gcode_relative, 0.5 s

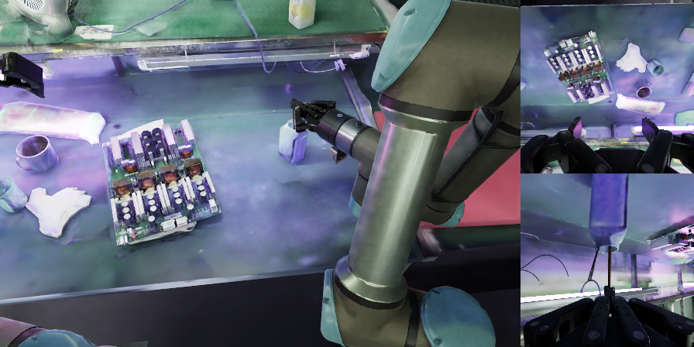R 551 -148 193, 83 52 -21, -53 85 0, 1. L 372 356 430, 50 -2 -87, 4 100 -1, 87. Camera -115 14 807, 60 -7 -80, -11 -99 0

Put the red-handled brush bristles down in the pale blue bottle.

T1 G91 G1 X-4.6 Y-3.6 Z-38.0 A0.0 B0.0 C0.0 S0.3
T2 G91 G1 X0.0 Y0.0 Z0.0 A0.0 B0.0 C0.0 S87.6
